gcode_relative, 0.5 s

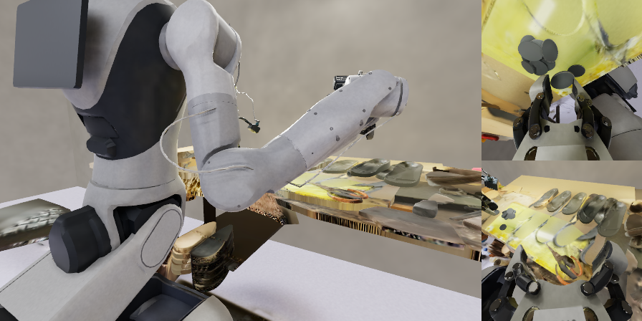R 352 -444 193, 88 37 -30, 37 -93 -5, 126. L 453 -2 81, 10 -11 -99, -70 -71 0, 38. Camera -410 -588 235, 83 54 -17, 54 -84 -1

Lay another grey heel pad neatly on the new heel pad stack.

T2 G91 G1 X-24.3 Y-11.2 Z-18.7 A3.5 B1.1 C-19.6 S25.4
